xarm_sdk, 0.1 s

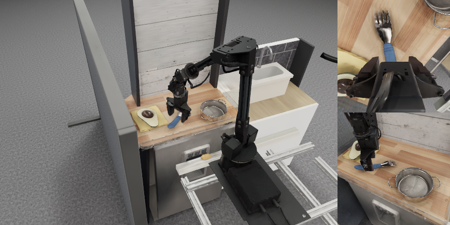R 247 87 40, 2 0 -100, -86 -52 -2, 48. Camera -401 362 675, 70 -26 -66, -35 -94 0
arm.set_servo_cartesian([246.9, 86.8, 39.5, -178.7, -0.5, -59.0])
arm.set_gripper_position(794)

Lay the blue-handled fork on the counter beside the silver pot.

arm.set_servo_cartesian([241.7, 83.6, 18.9, -179.7, 0.1, -59.2])
arm.set_gripper_position(850)
